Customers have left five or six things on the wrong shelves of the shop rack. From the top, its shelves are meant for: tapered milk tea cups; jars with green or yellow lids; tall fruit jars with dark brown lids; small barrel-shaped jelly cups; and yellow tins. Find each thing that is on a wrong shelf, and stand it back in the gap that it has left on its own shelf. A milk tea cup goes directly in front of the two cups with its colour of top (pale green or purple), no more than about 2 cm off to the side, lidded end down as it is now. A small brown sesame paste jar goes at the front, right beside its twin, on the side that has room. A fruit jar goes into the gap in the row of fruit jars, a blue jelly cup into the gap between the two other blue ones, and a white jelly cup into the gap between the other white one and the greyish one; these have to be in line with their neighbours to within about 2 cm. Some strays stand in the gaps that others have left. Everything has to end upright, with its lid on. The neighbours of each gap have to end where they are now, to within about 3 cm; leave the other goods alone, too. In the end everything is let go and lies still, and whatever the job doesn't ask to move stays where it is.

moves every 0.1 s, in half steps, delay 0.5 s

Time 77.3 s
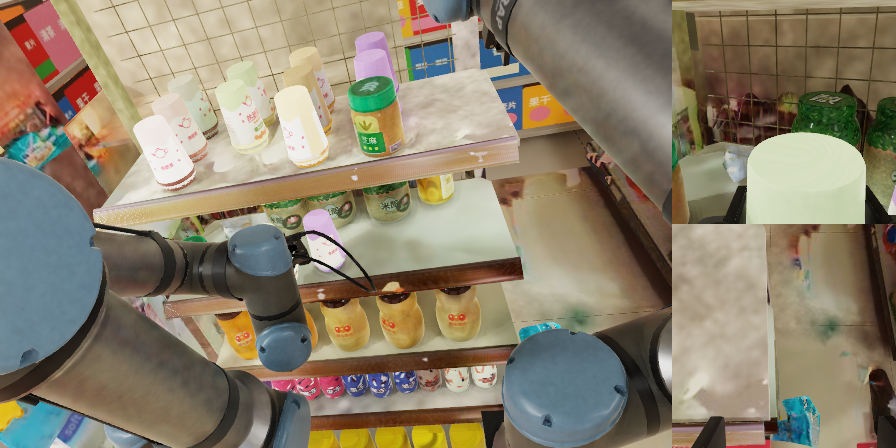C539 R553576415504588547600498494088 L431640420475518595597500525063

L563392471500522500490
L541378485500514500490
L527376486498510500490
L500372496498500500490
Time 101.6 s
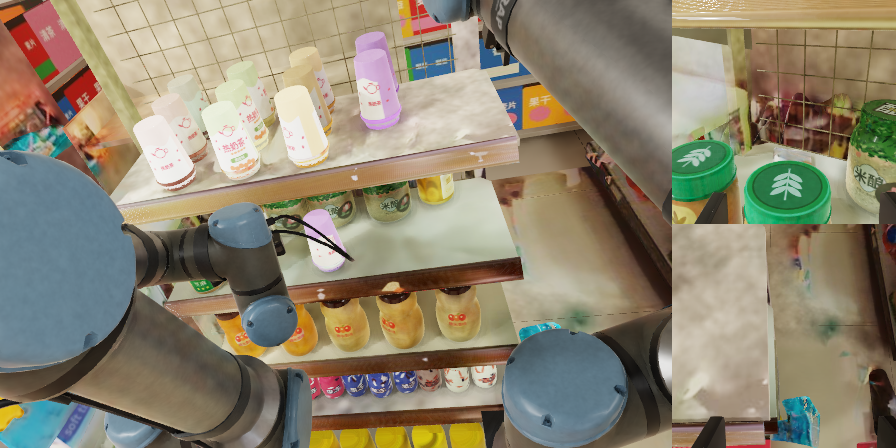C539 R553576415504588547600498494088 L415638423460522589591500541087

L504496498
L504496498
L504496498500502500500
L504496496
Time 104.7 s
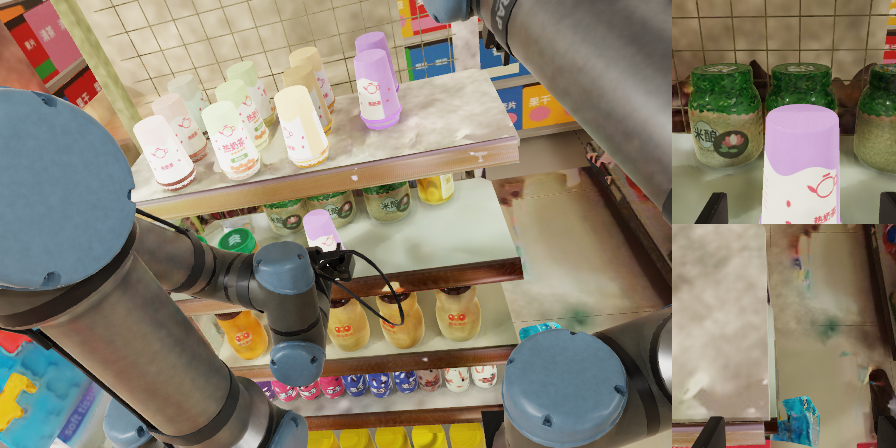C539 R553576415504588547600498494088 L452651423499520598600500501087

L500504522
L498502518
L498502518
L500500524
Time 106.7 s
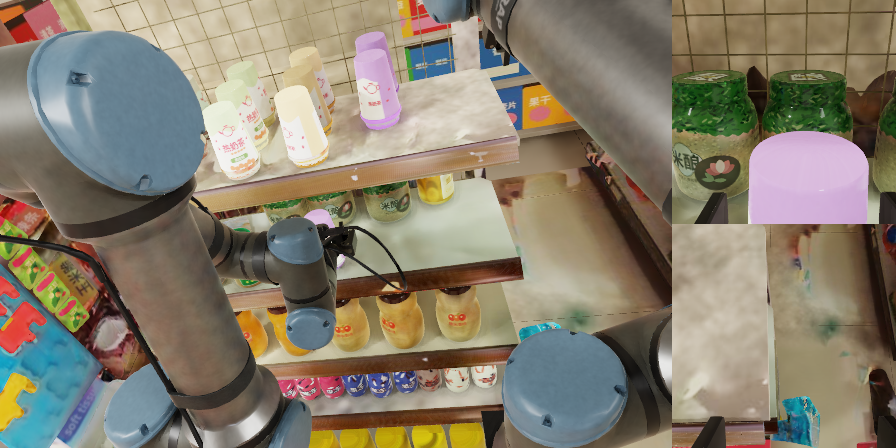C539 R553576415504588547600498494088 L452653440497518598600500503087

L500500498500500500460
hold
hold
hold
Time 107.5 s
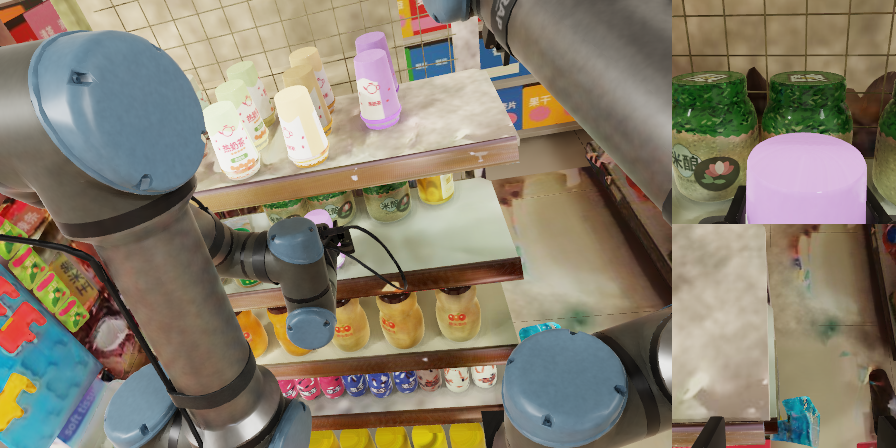C539 R553576415504588547600498494088 L452653440497518598600500504062

L500476502
L500482502
L500490502
hold
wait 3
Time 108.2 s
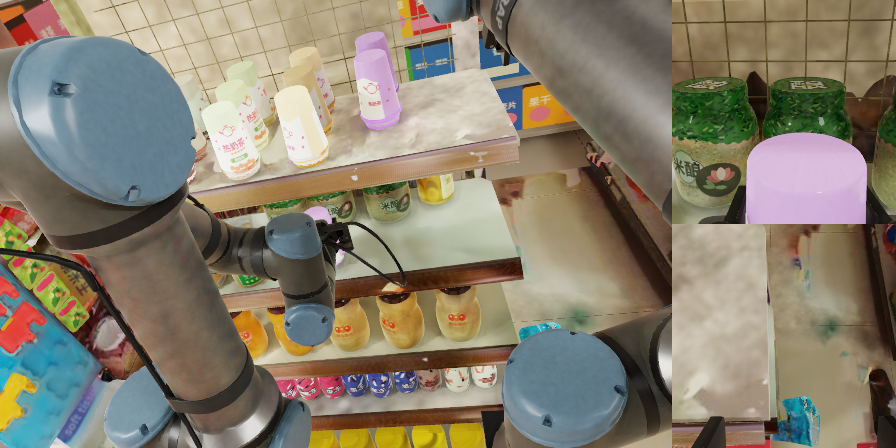C539 R553576415504588547600498494088 L452651440497518598600500504062

hold
L503490486
L505480470500502500490
L509462441500504500490
L510450425500506500490
L514436405500510500490
L515430399500512500490
L517428391500514500490
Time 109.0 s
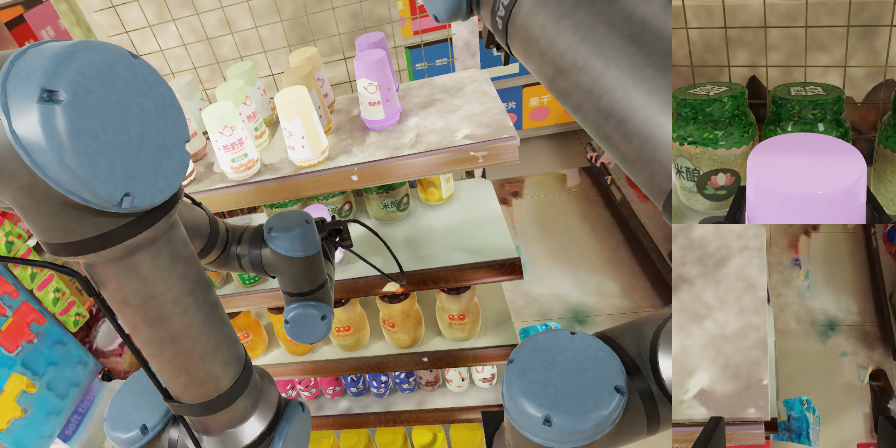C539 R553576415504588547600498494088 L452648438497518598600500503062

L521428391502514500490
L528422402502514500490
L537414413500516500490
L549398440500518500490
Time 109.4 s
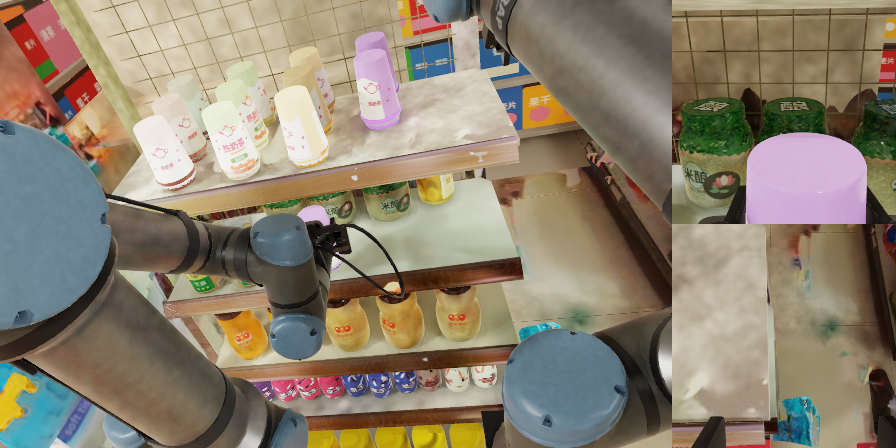C539 R553576415504588547600498494088 L454639425501518598600500499062

L554392456500518500490
L560386479500516500490
L561386485498514500490
L564388499498512500490
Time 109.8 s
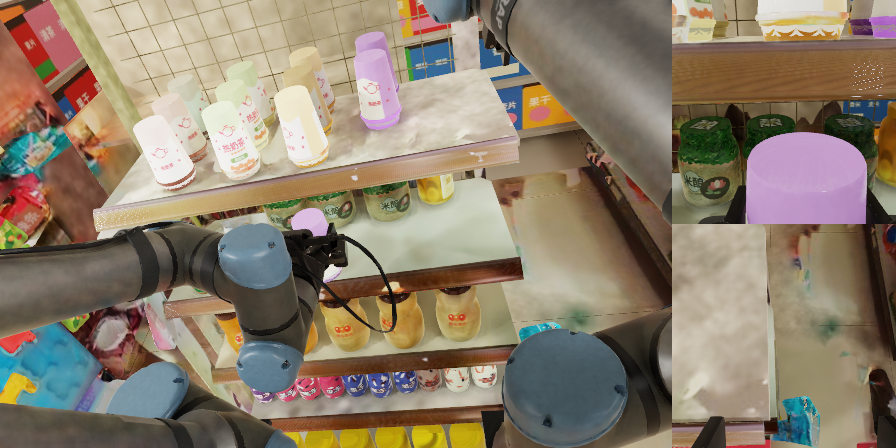C539 R553576415504588547600498494088 L459626407510517598599500490062

L566390506500512500490
L562398523500508500490
L558406531
L547428542
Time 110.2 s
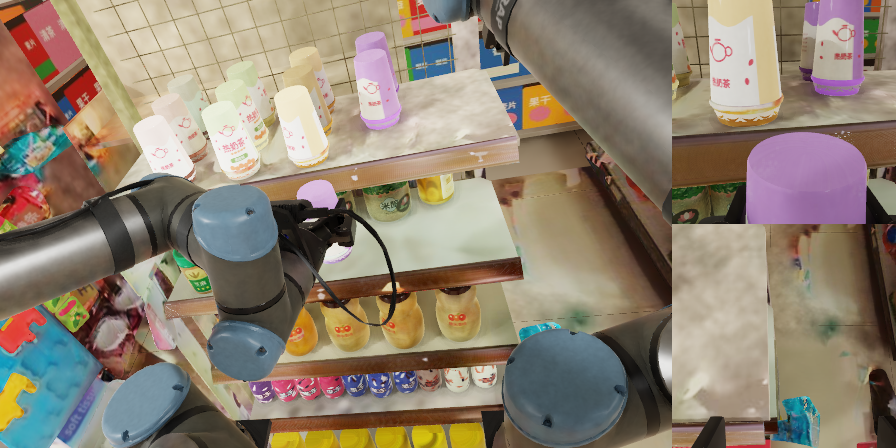C539 R553576415504588547600498494088 L470603399522517596598500478062

L536444545
L523466542
L517474536
L514488529500498500490
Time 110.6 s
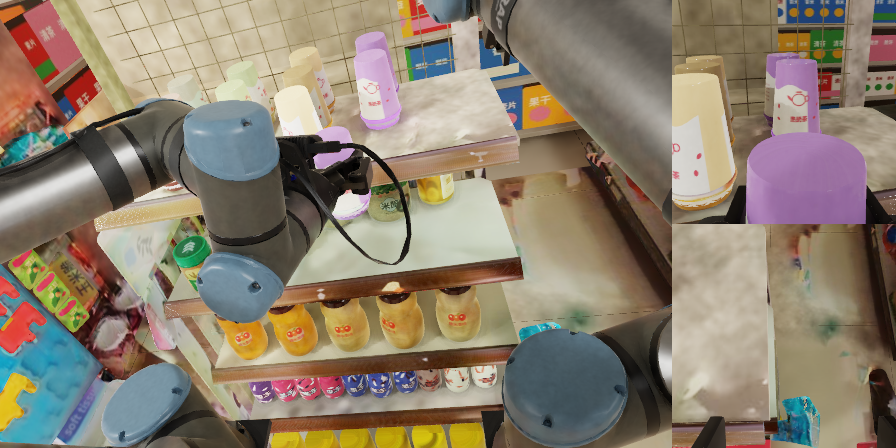C539 R553576415504588547600498494088 L480586401527517595596500473062

L513494531
L513504531500496500490
L511506531
L511508531
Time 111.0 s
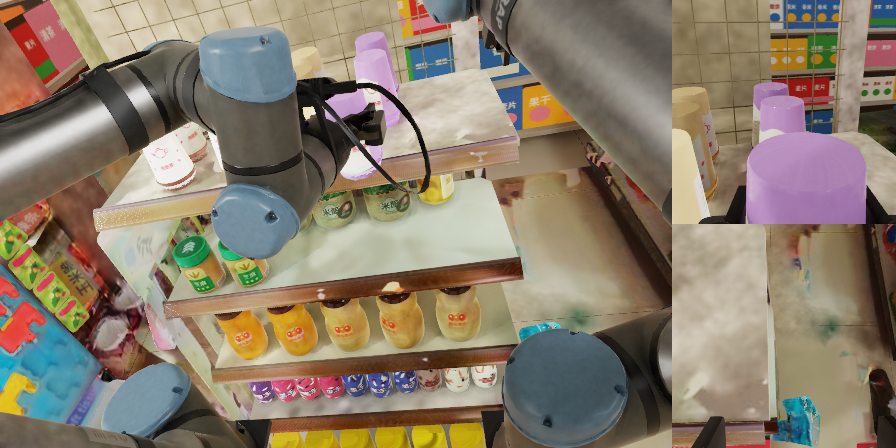C539 R553576415504588547600498494088 L486576409527517595596500473062

L509508531500496502490
L509510531
L509512531
L509512531
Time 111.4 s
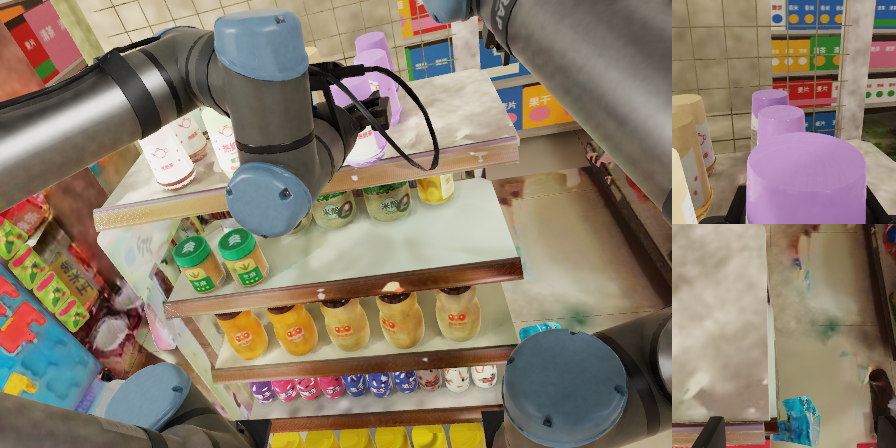C539 R553576415504588547600498494088 L489575415525517595597500474062

L511512531
L510512529500498500490
L508512527
L506510521
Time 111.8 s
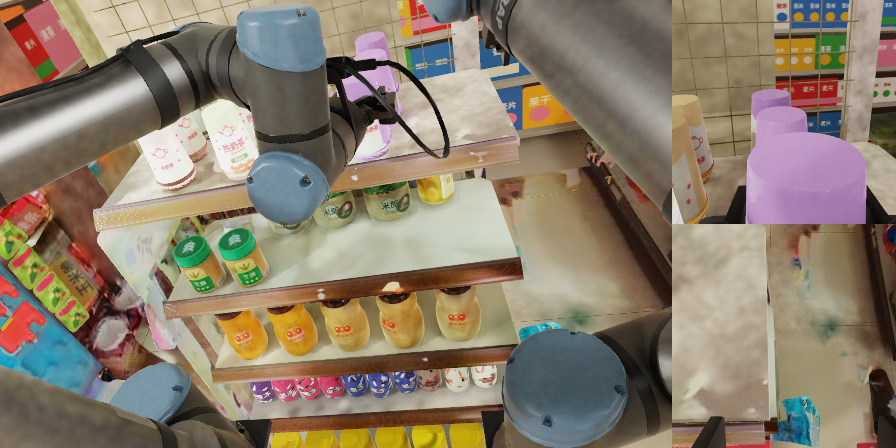C539 R553576415504588547600498494088 L490577420523517596597500476062

L504508518
L506508519
L506508519
L504508518
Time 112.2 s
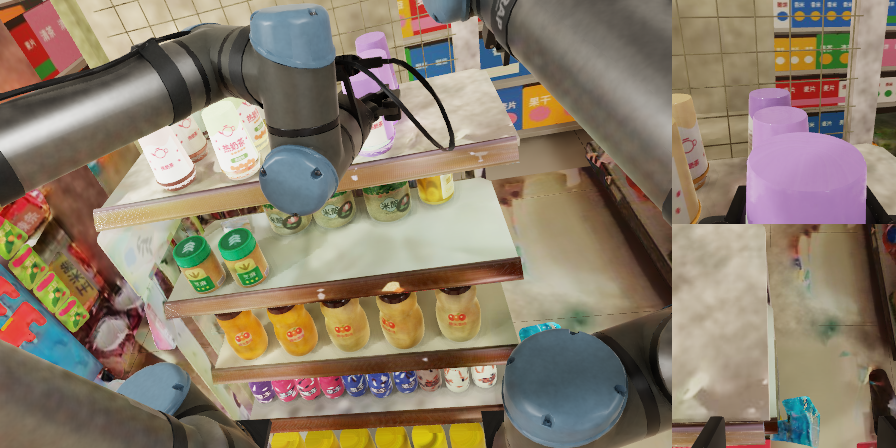C539 R553576415504588547600498494088 L492579426523517596597500477062

L505508516
L505508514
L505506512
L503504510
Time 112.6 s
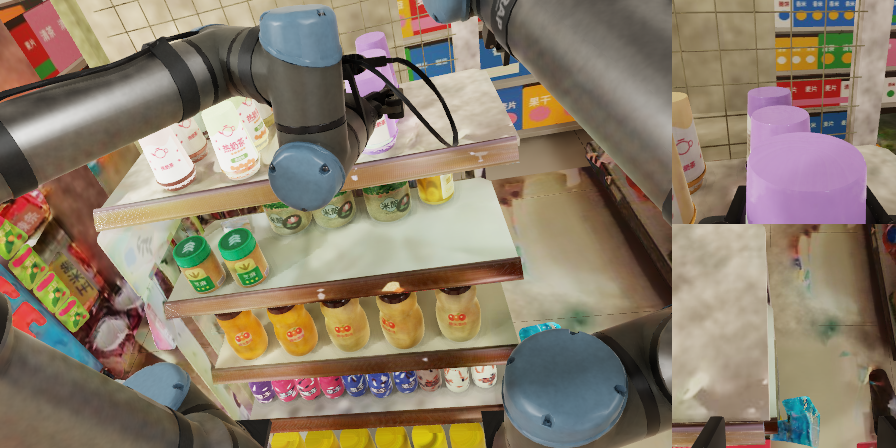C539 R553576415504588547600498494088 L493580429523517596597500477062

L503504510
L503506508
L501506508
L501506508
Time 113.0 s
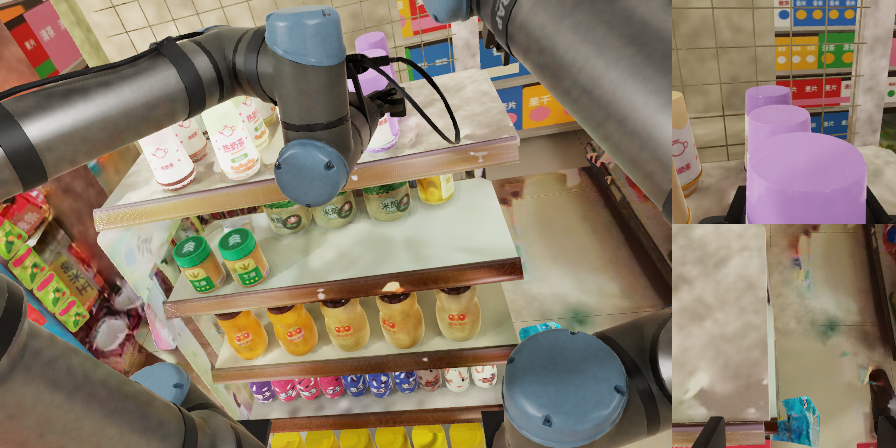C539 R553576415504588547600498494088 L493581431523517596597500477062

L501506506
L502508504
L502506502
L502508504
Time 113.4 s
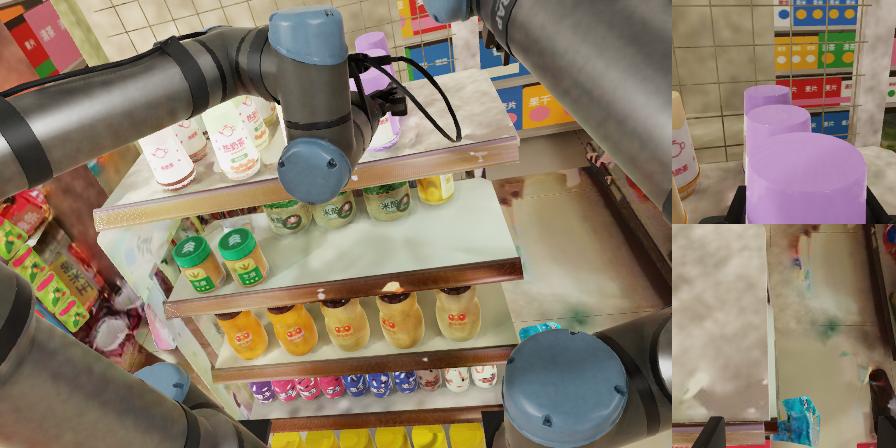C539 R553576415504588547600498494088 L494581433523517596597500477062

L502508504
L500508504
L500510502
L500508502
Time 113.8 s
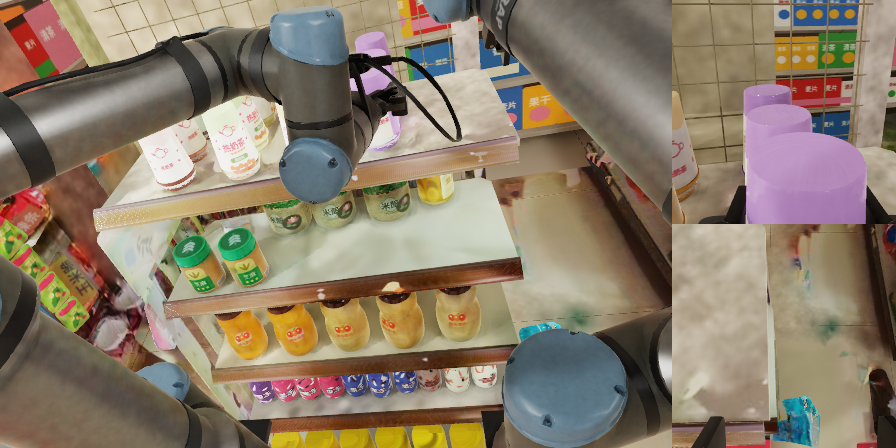C539 R553576415504588547600498494088 L494582434523517596597500477062

L502508502
L502508502
L502510502
L500510500
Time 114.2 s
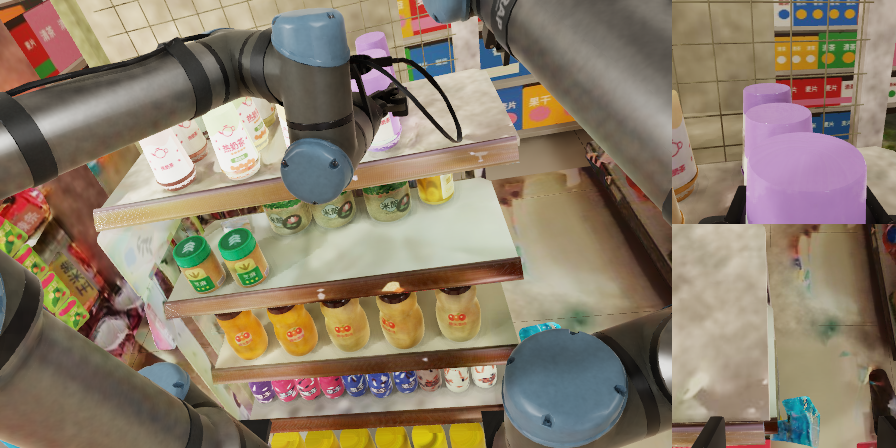C539 R553576415504588547600498494088 L494582434523517596597500477062

L500510500
L500508500
L500506500
L500504500500498500516
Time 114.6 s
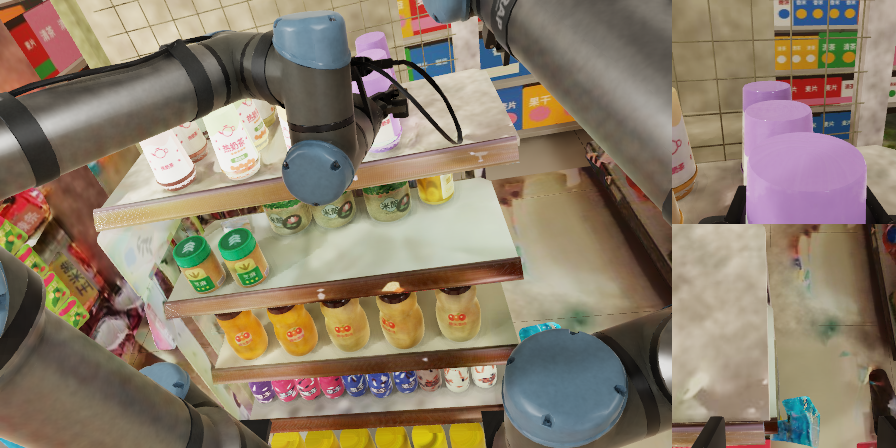C539 R553576415504588547600498494088 L494583435523517596597500477062

L500504500500498500516
L500502500500498500516
L500500500500500500511
hold
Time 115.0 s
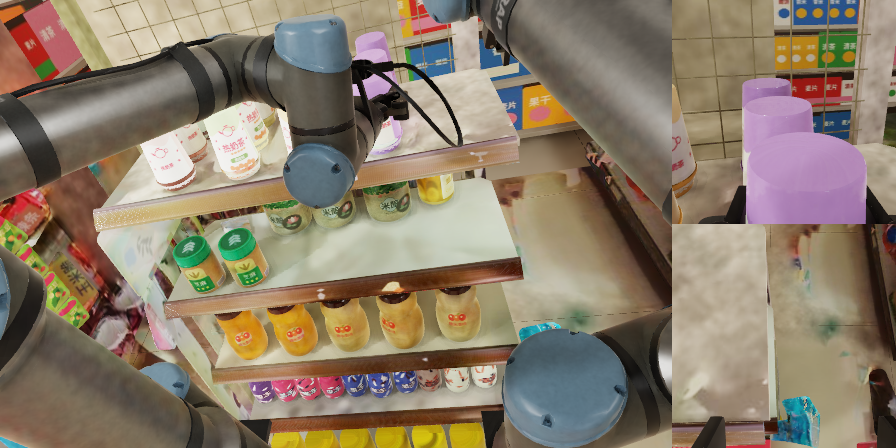C539 R553576415504588547600498494088 L494584435523517596597500477062

L500502500
hold
hold
hold
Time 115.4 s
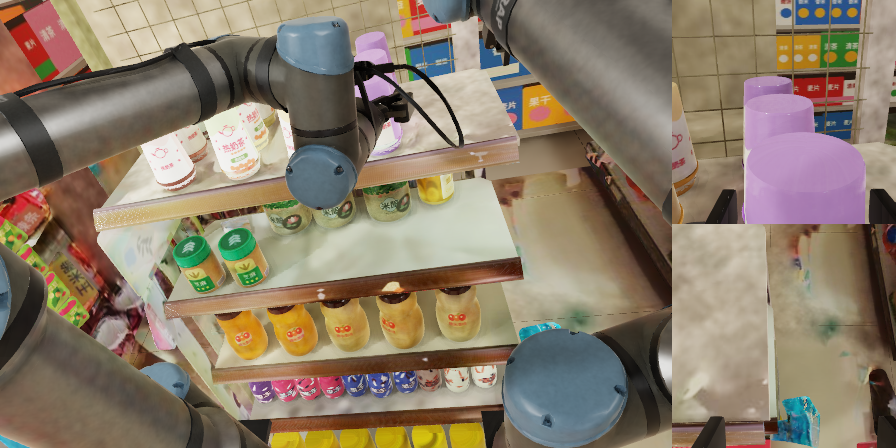C539 R553576415504588547600498494088 L494585435522517596598500478078

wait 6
L499494490
L496488480
L496488482
L492478471
L490468457
L486448433
L482442422
L484446426500500498510
L485454437500500500510
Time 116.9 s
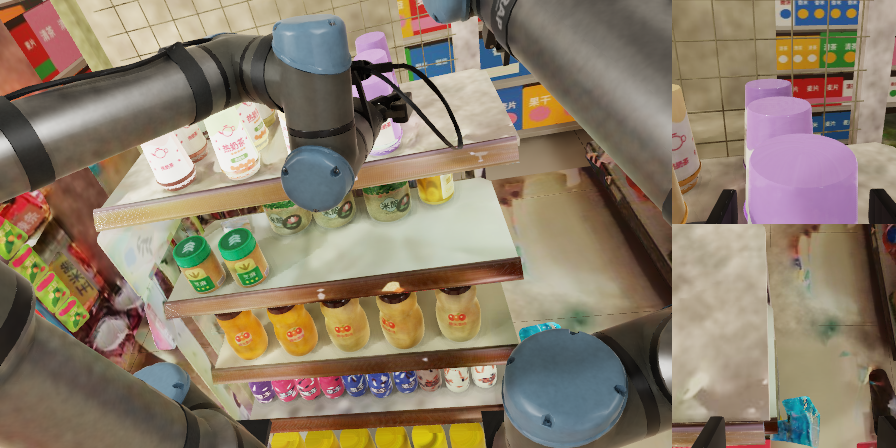C539 R553576415504588547600498494088 L493583432522517596597500478078

L491468459500500500510
L494476471
L497488488
L499494494
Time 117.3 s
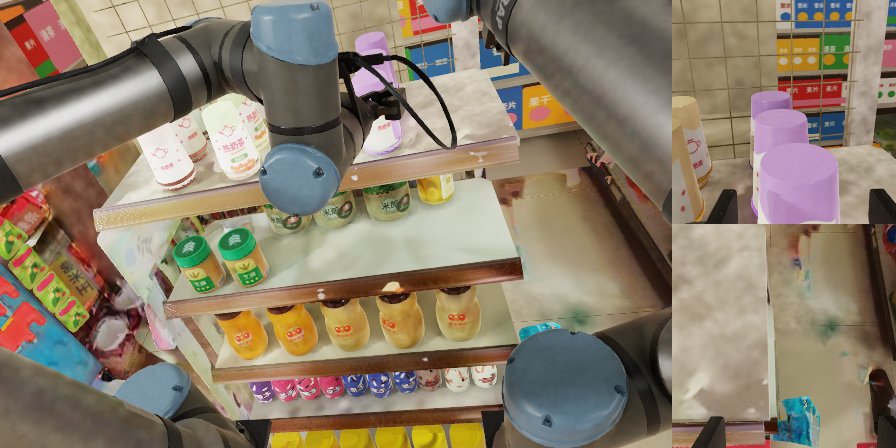C539 R553576415504588547600498494088 L490574419522517596597500478078

hold
hold
hold
hold
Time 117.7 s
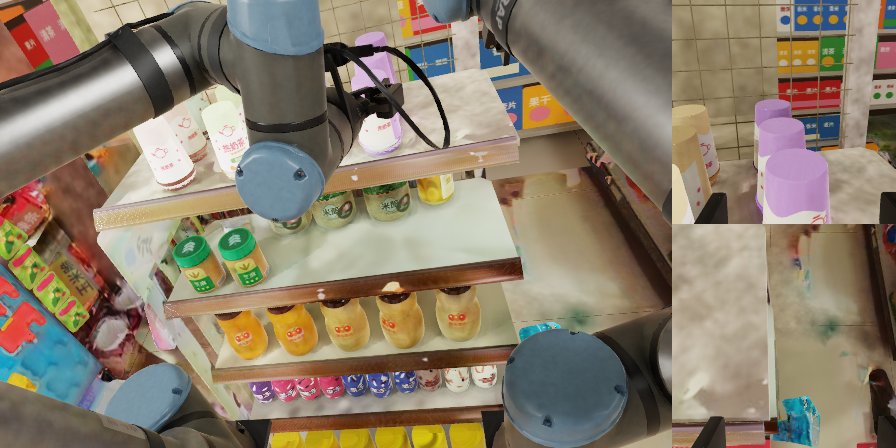C539 R553576415504588547600498494088 L489570413522518596597500478088

hold
hold
hold
hold
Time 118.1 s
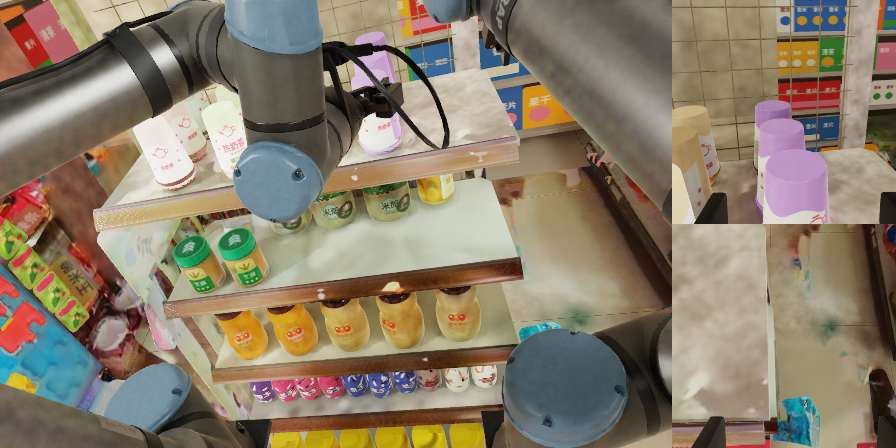C539 R553576415504588547600498494088 L489570413522518596597500478088

hold
hold
hold
hold
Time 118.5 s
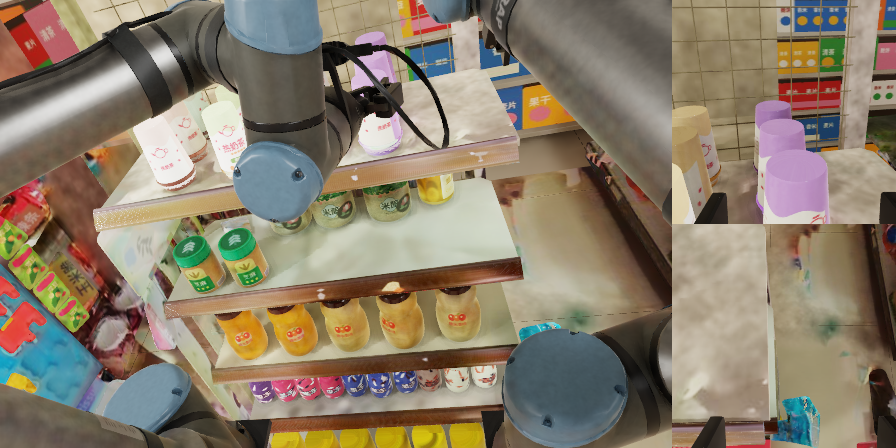C539 R553576415504588547600498494088 L489570413522517596597500478088

done
